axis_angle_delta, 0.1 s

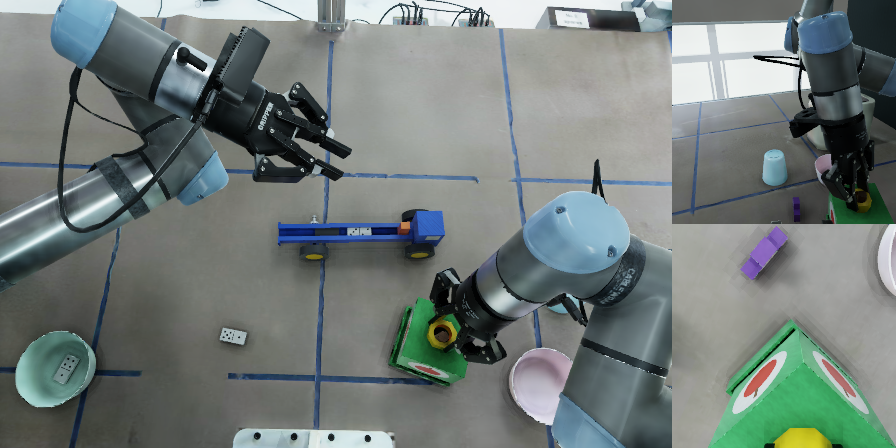R 273 -192 135, -20 19 -96, -89 -44 10, 41. L 459 -22 321, -26 -87 -42, -96 28 0, 29. Camera 195 -22 807, 35 0 -94, 2 -100 1

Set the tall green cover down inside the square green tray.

right position: 0.4 0.1 -0.2; rotation: 0.51 -0.58 -0.63 0.6; gripper: 0.0
left position: 0.0 0.0 0.0; gripper: 2.9
